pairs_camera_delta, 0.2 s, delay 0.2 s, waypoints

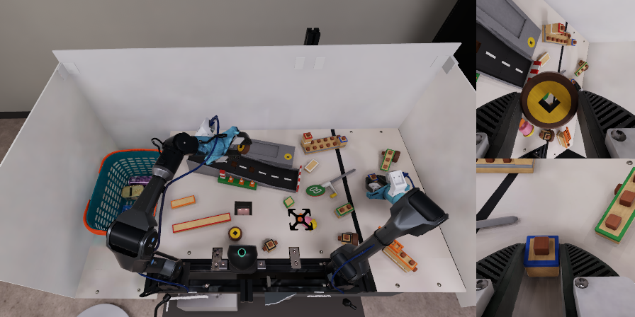R 556 86 1110, -18 -42 89, 97 -20 10, 31. L 14 -36 892, 72 -2 70, 56 -59 -59, 51. Camera 1006, -2 -56 -83

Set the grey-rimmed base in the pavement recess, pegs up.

R: position x=+0 y=-1 z=-1 rotation rx=+0.2 ry=+0.0 rz=-0.1 grip=-31 | L: position x=+0 y=+1 z=+0 rotation rx=-0.5 ry=-0.3 rz=-0.4 grip=-40
